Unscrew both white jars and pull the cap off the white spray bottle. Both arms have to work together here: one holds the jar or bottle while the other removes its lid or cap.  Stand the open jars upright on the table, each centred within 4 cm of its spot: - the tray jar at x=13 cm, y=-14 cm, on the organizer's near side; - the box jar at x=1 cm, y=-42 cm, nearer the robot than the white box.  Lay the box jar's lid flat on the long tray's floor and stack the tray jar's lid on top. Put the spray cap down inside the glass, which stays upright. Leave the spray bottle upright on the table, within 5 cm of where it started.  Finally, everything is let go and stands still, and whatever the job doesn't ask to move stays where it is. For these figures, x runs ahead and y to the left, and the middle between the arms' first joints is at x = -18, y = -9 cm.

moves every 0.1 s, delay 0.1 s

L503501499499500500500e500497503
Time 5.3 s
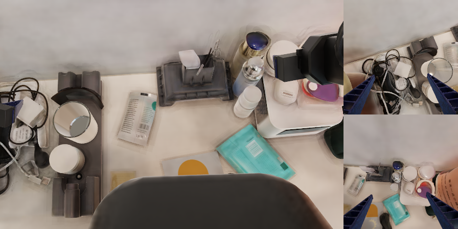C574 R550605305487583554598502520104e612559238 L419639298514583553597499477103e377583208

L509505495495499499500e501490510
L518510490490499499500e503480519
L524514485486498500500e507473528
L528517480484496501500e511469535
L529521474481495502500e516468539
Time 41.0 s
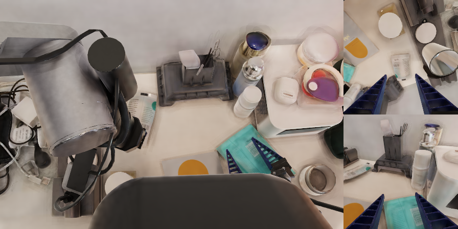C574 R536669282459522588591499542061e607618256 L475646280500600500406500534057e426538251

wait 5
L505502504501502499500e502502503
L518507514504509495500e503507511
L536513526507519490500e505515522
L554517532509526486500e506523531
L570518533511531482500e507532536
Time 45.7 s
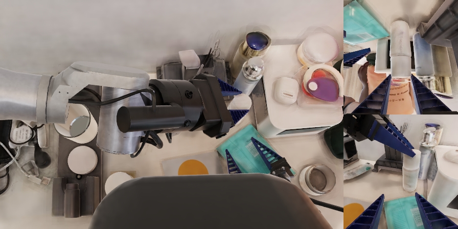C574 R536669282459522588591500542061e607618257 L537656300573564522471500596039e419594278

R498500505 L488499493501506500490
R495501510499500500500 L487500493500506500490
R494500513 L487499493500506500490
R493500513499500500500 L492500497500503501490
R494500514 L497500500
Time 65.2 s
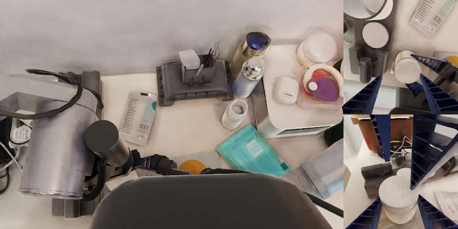C574 R471671263406527520521500598062e590617273 L470660263500600500595500530076e409565265

L511508497
L508507498
L505508498
L503510499
L501508499
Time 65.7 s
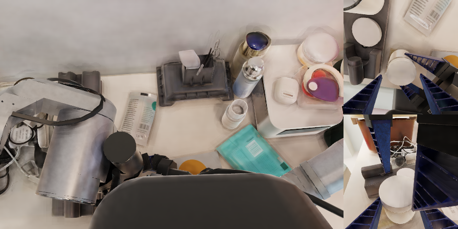C574 R471671263406527520521500598062e590617273 L474663262500600500595500530076e414566269

L500506499
L500506500
L500505499
L500504499
L500502500500501500469
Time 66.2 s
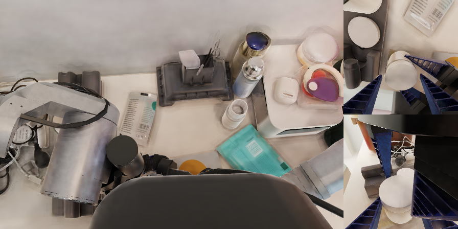C574 R471671263406527520521500598062e590617273 L474666262500600500595500530076e414567270

L500501499500501500469
L500500500500500500482
L500500500500500500487
L500500500500500500487
L500500500500500500487
L500500500500476500490
L500500500500453500490
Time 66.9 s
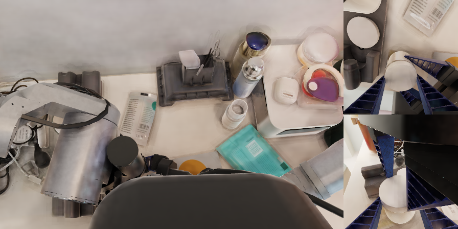C574 R471671263406527520521500598062e590617273 L474667262500600500593500536059e414567270

L500500500500446499490
L500500500501446499490
L500500500500446500490
L500500500500447500490
L500500500500447500490
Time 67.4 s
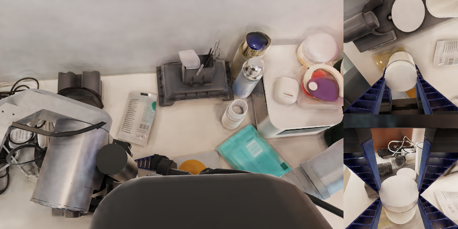C574 R471671263406527520521500598062e590617273 L474667262500600500518500598059e413565268

L500500499500447500490
L500500500501462500490
L500499500501478500490
L500498500500481500490
L500497500500481500490
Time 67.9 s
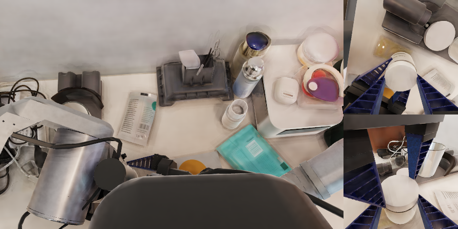C574 R471671263406527520521500598062e590617273 L474666262500600500447500585059e414563267

L500494500500490500490
L500491500
L499488501
L499486501
L499485502
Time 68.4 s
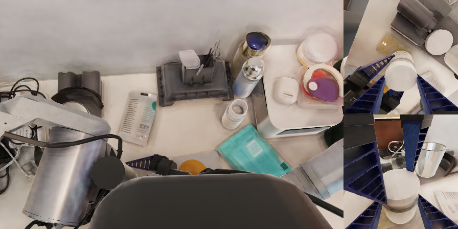C574 R471671263406527520521500598062e590617273 L474662262500600499437500578059e414561266

L499491502
L500497502
Le502495498
Le502495498
hold
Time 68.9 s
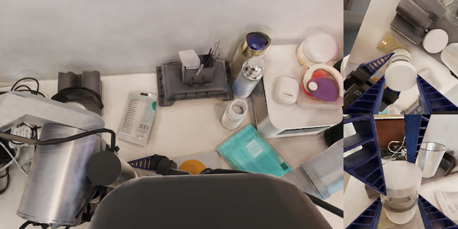C574 R471671263406527520521500598062e591617272 L473659262500600500437500578059e412559263

hold
hold
R506500503500502500490 L497504503500494500490
R511500506500504500490 L493507506500488500490
R513500506500506500490 L491509508500487500490
R513500505500506500490 L492509508500487500490
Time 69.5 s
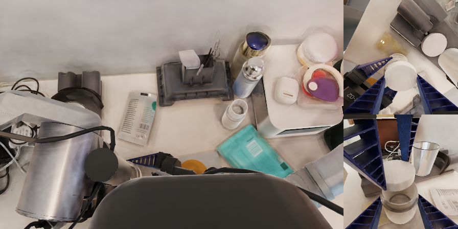C574 R474671265407527524525500597062e593617271 L471661264500600500429500571059e412559263

R513500504500505500490 L492509508500486500490
R513500505500505500490 L492508508500487500490
R512498505500505501490 L490509507500487500490e500494495
R511496505500506501490 L489510506499487500490e519467487
R510494504501505501490 L487509507500487501490e545448480
